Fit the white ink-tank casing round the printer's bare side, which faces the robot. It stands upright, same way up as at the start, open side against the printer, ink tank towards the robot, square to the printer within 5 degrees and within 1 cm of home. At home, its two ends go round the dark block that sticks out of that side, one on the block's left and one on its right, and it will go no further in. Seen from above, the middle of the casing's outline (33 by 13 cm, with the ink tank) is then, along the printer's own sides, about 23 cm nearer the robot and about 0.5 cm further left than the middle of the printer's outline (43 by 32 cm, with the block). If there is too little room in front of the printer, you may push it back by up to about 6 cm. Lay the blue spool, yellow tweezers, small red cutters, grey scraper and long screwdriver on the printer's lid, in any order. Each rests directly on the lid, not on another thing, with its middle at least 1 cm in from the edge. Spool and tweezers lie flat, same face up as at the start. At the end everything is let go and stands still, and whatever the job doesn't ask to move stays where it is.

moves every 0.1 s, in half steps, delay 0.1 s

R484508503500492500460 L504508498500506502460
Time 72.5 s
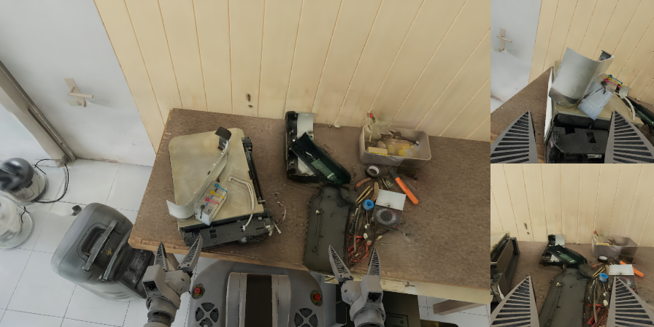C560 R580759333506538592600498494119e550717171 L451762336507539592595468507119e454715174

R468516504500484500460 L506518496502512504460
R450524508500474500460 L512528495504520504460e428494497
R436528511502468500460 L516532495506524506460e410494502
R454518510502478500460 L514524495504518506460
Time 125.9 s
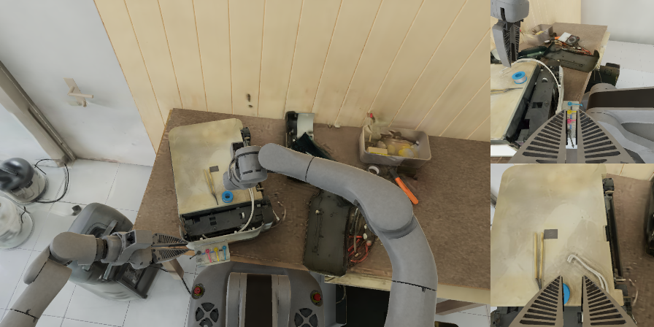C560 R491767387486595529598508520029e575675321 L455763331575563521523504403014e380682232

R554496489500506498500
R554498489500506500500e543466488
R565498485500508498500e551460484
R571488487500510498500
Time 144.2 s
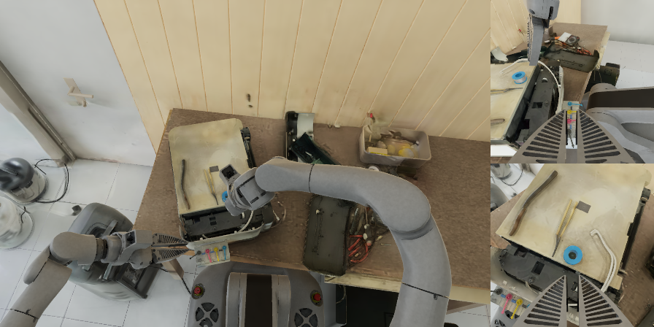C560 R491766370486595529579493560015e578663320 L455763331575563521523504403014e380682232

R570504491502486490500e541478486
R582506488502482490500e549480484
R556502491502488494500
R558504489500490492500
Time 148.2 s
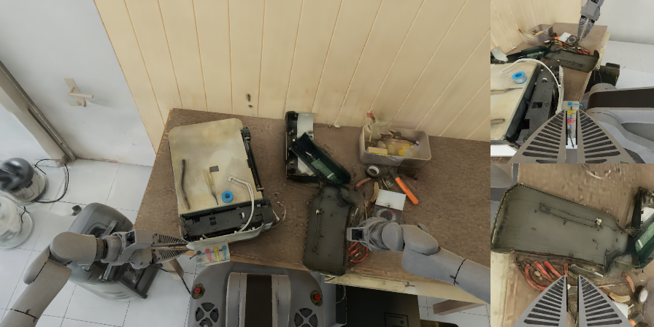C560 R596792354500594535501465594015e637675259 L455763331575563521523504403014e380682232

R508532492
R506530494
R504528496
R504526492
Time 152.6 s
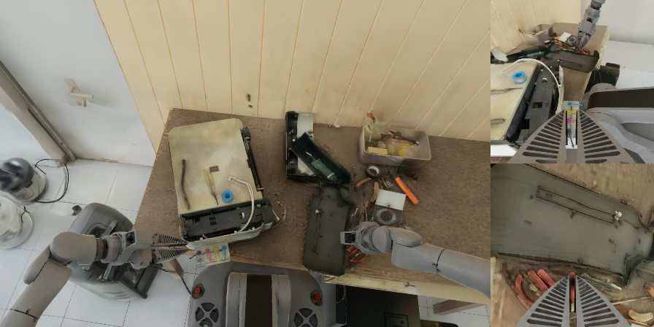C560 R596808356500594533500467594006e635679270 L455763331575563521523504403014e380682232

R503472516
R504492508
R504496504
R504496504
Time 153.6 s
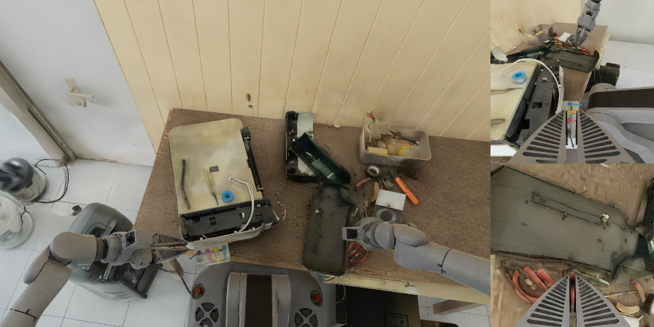C560 R596802358500594534500466594006e636677268 L455763331575563521523504403014e380682232

R481416517
R465396526502498502495
R438404535
R420418546e483470559
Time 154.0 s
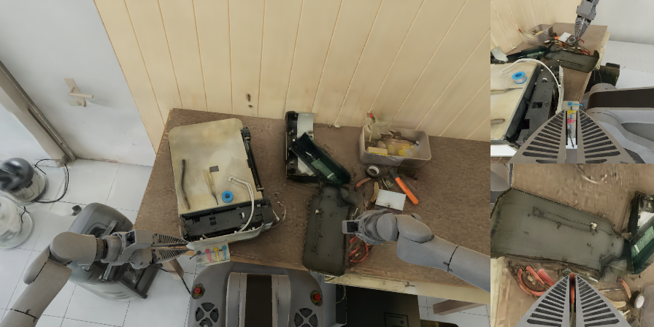C560 R591787360499594534500466594006e635672268 L455763331575563521523504403014e380682232

R423458530500498500495e477480567
R432488511
R435490517498498500495
R461494514
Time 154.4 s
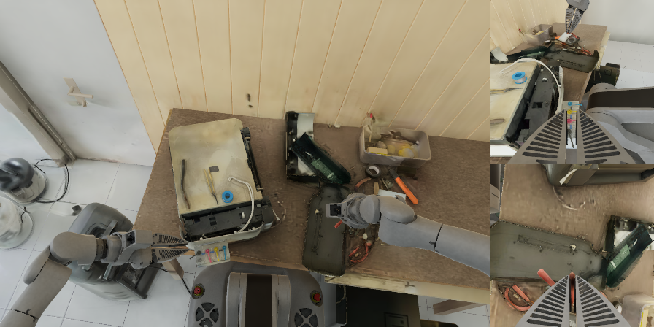C560 R576776368498593536500464593006e631668280 L455763331575563521523504403014e380682232

R459496512
R443486523500498502495
R433484527
R459494514
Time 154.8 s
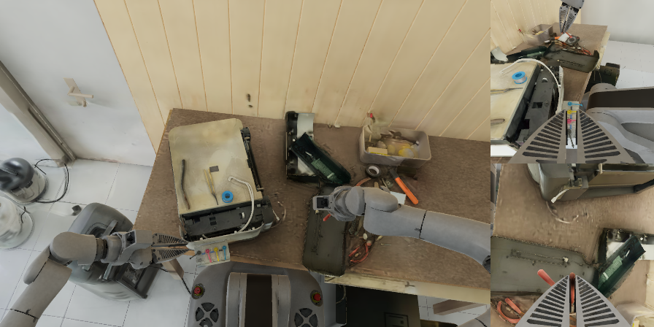C560 R566772372497593536499464593006e626665289 L455763331575563521523504403014e380682232

R457496514
R441490521
R429488527500498502495
R453498514e473512531
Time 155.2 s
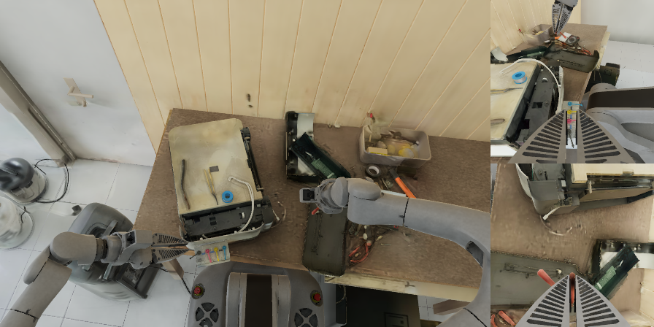C560 R556769377497593536499464593006e619664297 L455763331575563521523504403014e380682232

R453498514e471514531
R443498521
R429496523498498502495
R451502512
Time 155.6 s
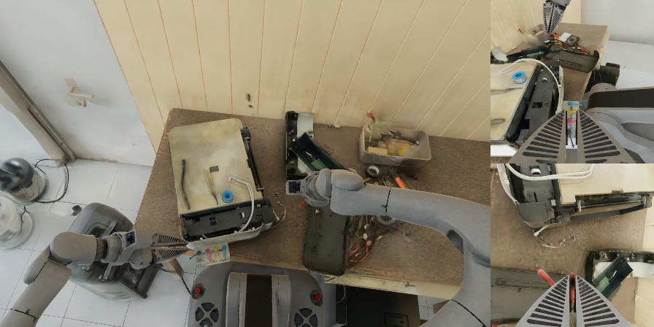C560 R546767382496593537498463593006e612665304 L455763331575563521523504403014e380682232

R451500512
R437498521
R425496526498498502495
R448504510
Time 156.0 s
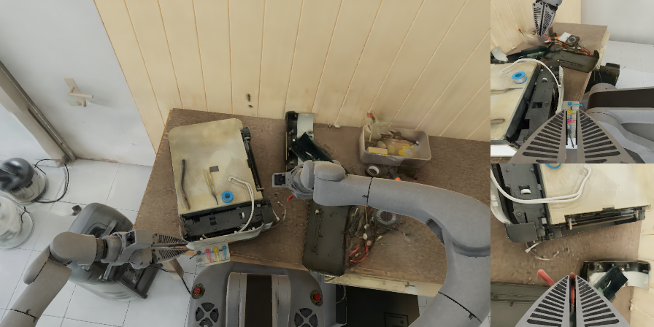C560 R536766387496593537498463593006e604666310 L455763331575563521523504403014e380682232

R447504513498498504495
R433502519
R421500522500496504495
R442504509
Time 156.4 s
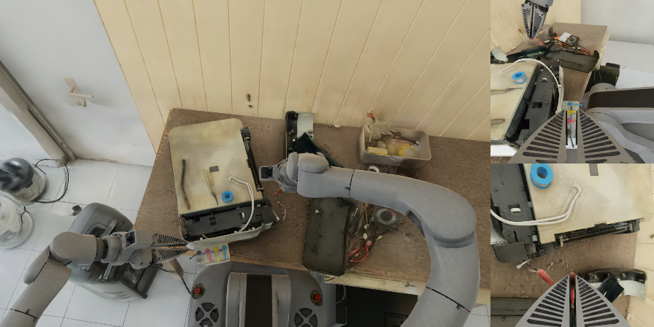C560 R526765392494593537498463593006e595667315 L455763331575563521523504403014e380682232

R442504511
R429502519
R415502524498496504495
R439504513
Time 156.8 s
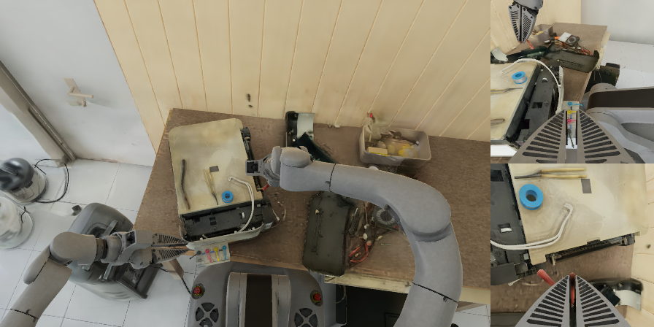C560 R516765396494593537498463593006e586668319 L455763331575563521523504403014e380682232

R441502515
R429500521500496504495
R415500524500496504495
R441502513
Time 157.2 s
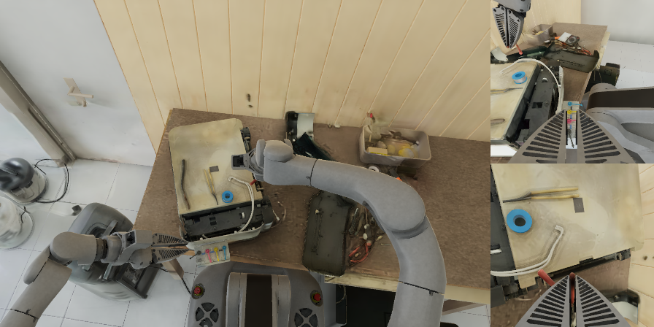C560 R505765401492593537498463593006e575670321 L455763331575563521523504403014e380682232

R439508513
R429512521500496504495
R431514517
R439526513
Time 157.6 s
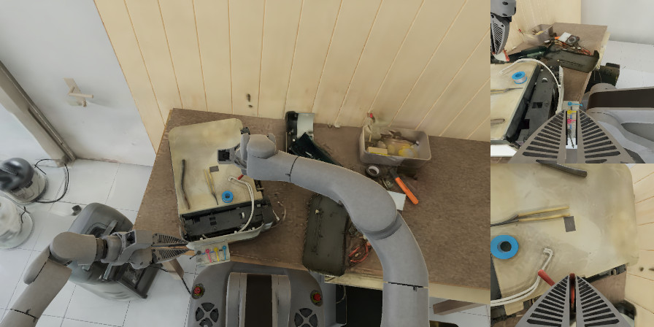C560 R494765405491592537497462593006e564674322 L455763331575563521523504403014e380682232

R441538515
R440548511
R444546509
R462532500
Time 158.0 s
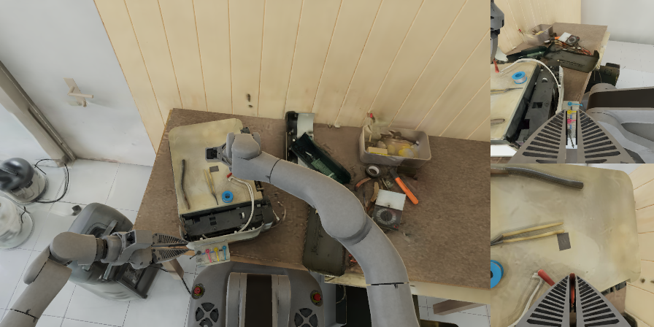C560 R485771410490592538497462592006e552680320 L455763331575563521523504403014e380682232

R478520493
R490514494
R494510494500498500519
R494506494500498500519
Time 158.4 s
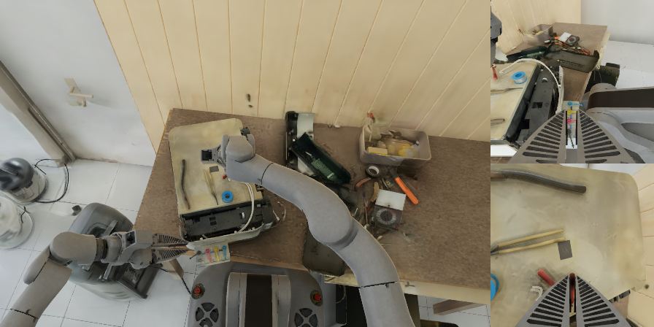C560 R482774410490592537497462593007e547684319 L455763331575563521523504403014e380682232

R496504498500500500515e500516498
Re500516498
R499494486
R501472484
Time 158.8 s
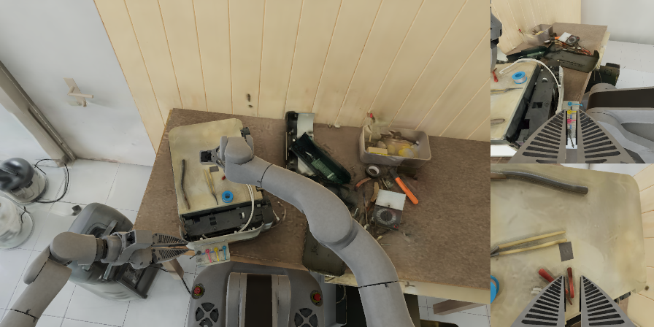C560 R481774409490592537496462593023e548685319 L455763331575563521523504403014e380682232

R503450488
R501440486
R500456496
R498476504
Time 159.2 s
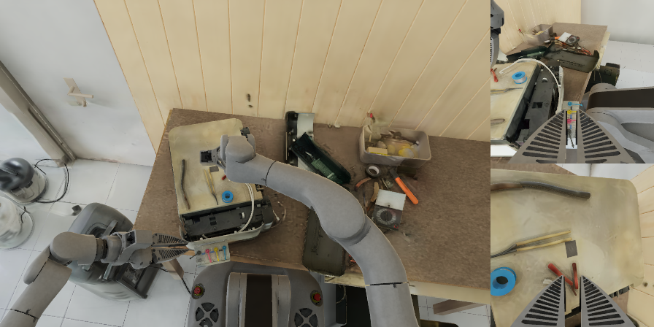C560 R483768405491593536496463593023e551679320 L455763331575563521523504403014e380682232

R496490504
R494492502
R494492502
R494492502
